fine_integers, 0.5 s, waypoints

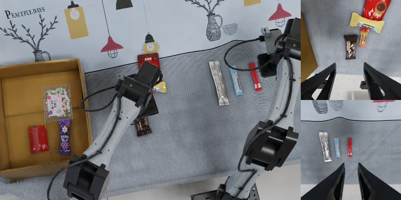R 363 -424 148, 17 0 -99, 0 -100 0, 32. L 309 -12 113, 0 -1 -100, 10 -99 1, 65. Camera 32 3 1419, 23 -4 -97, -19 -98 0
36275,-42399,14760,31271,14,2611,3228,30918,-1204,11254,31280,1639,-50,6465

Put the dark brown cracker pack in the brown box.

36270,-42397,14769,31260,6,2621,3243,30924,-1878,7079,31376,1884,36,6334
